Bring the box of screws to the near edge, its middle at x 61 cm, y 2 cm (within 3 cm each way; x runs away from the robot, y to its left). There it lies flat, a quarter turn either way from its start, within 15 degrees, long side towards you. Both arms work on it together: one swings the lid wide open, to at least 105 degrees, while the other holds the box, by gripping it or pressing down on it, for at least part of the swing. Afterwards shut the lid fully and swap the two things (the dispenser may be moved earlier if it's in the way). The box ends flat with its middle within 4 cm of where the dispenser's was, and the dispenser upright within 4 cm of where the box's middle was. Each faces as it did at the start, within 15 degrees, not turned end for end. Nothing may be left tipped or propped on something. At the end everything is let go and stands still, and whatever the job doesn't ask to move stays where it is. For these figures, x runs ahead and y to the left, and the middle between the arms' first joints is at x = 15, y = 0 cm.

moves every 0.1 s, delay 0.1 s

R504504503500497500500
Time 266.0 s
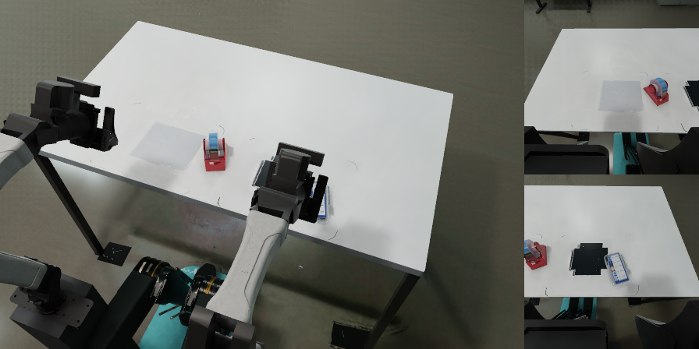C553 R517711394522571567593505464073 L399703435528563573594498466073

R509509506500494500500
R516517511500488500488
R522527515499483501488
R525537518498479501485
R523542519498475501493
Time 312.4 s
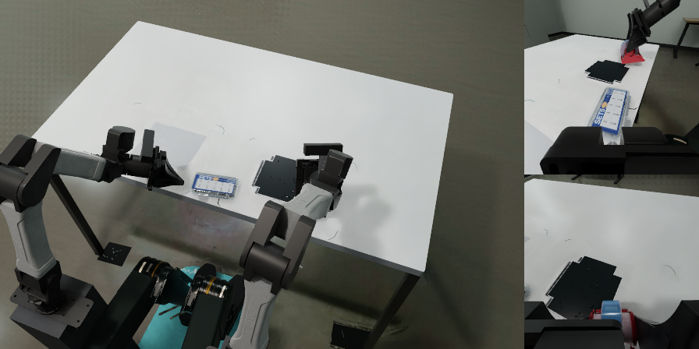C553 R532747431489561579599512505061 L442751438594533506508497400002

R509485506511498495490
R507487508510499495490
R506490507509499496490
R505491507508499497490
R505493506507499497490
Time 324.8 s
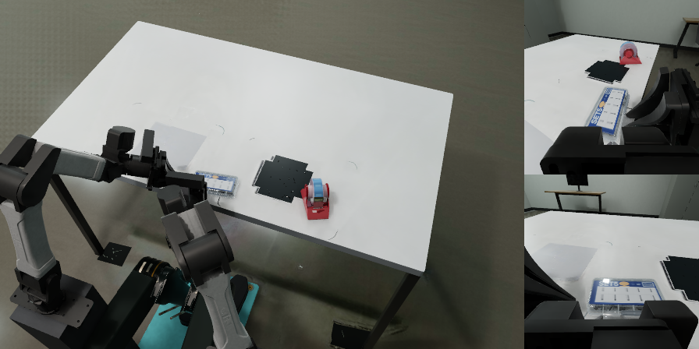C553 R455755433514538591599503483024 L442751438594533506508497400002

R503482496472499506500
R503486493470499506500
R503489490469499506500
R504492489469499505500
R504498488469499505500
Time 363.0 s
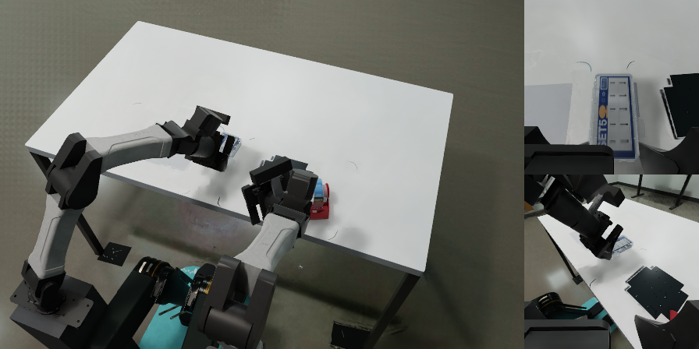C553 R495731407453550573586508550071 L463750452524577559594498465069

L496511504501472502490
L494511504502479502490
L494510503502485502490
L495508502502490501490
L497503503503493501490
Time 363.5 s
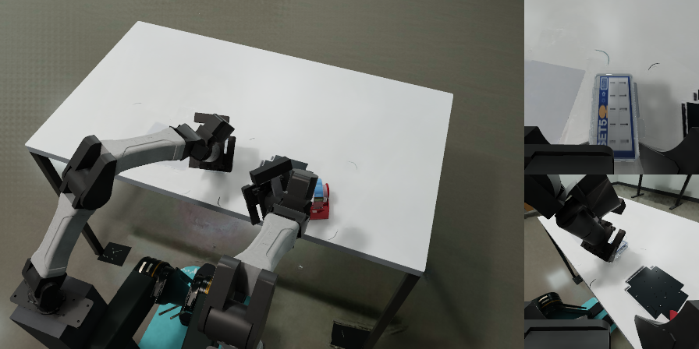C553 R495731407453550573586508550071 L462755452510578562599498487069

L498503503503494501490
L498506502503495502490
L499509502503495502490
L499510501502496502490
L500507501502497502490
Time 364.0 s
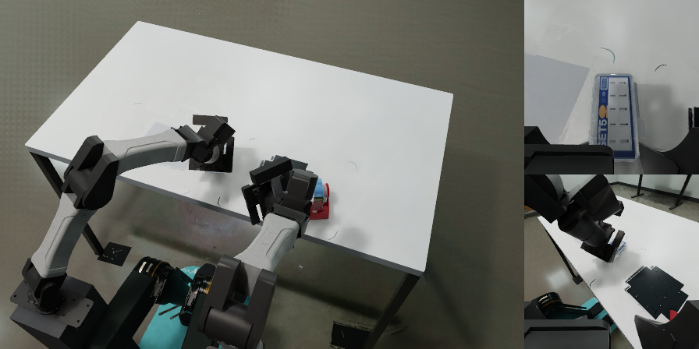C553 R495731407453550573586508550071 L462757452507578562600498491069

L500504502503497501490
L499502502503498501490
L499503502503498502490
L499503502503498502490
L499502502503498502490
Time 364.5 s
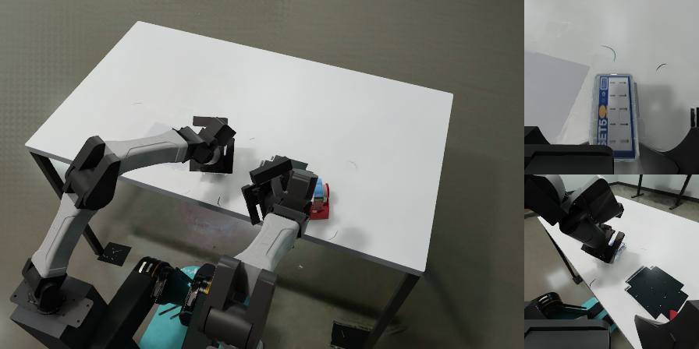C553 R495731407453550573586508550071 L462757452506578563600498492069

L500502502
L500502501
hold
hold
hold
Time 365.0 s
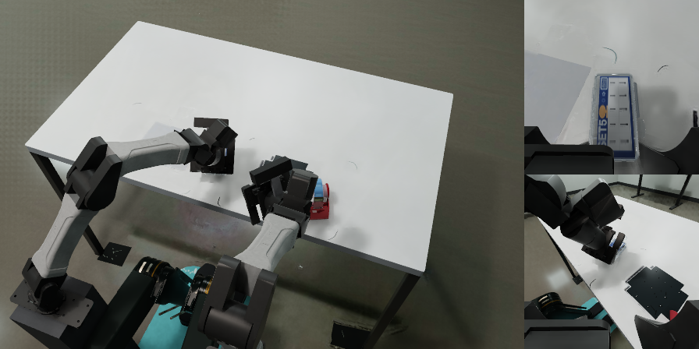C553 R495731407453550573586508550071 L462758452504576565600500494069

hold
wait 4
L500500500499500500514
L500500500499500500506
L500500500499500500505
hold
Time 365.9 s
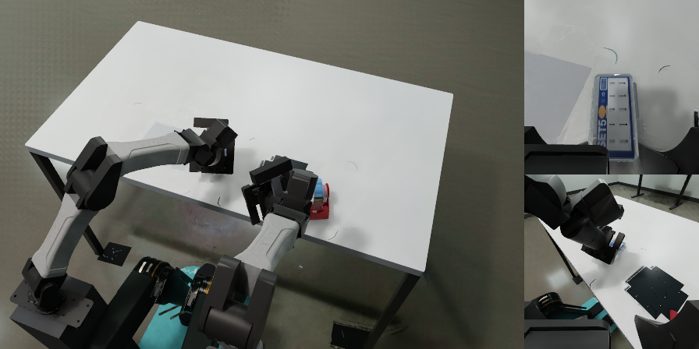C553 R495731407453550573586508550071 L462758452504576565600500494073

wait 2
L499495495
L499490489
L498484483
L498476477
L497463472
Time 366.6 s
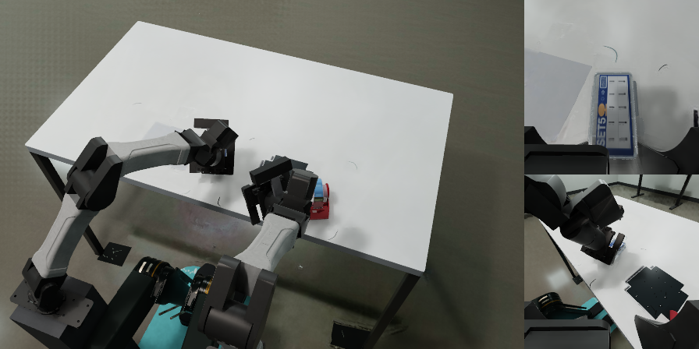C553 R495731407453550573586508550071 L463758450503577564600500494073

L495450471
L494446473
L492450476
L492465483
L493477489
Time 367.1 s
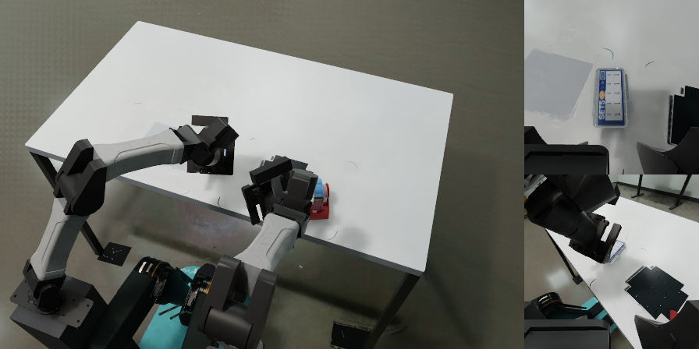C553 R495731407453550573586508550071 L463744441505577564600500493073

L494484494
L495485496
L496484497
L497484498
L498484498
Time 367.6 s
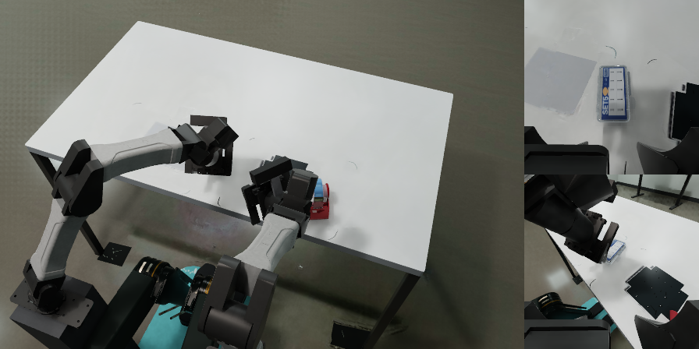C553 R495731407453550573586508550071 L462744440503578563600501494073

L499486499
L500492499
hold
L500504499
L500504499
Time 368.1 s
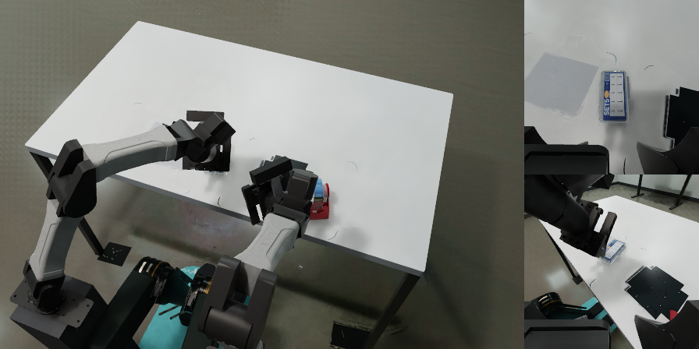C553 R495731407453550573586508550071 L461739440504576565600500494073

L500504500
L500504500
L500504500
L500504500
L500504500
L500504500
L500504500
L500504500
L500504500
L500504500
L500503500
L500503500
L500503500
L500503500
L500503500
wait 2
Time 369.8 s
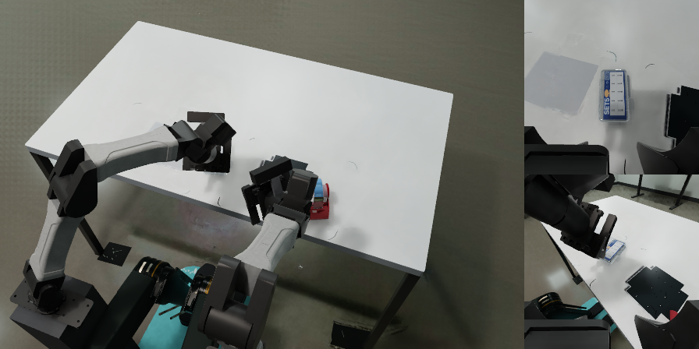C553 R495731407453550573586508550071 L461740440504577564600500494073

done
